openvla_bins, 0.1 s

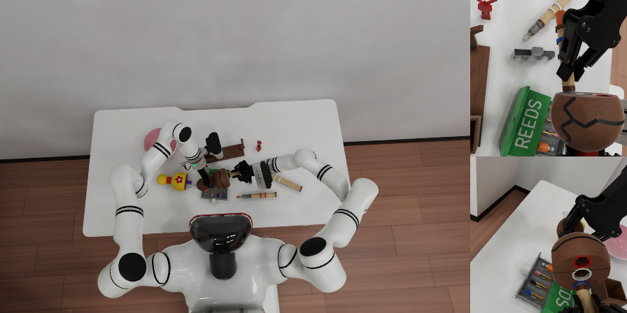R -1 70 1183, -75 18 64, -31 -95 -9, 16. L -100 103 1167, 23 56 80, 20 78 -60, 30. Camera 1300, 0 -30 -95

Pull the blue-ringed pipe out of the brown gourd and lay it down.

132 127 128 128 128 128 0 129 128 128 128 128 128 0
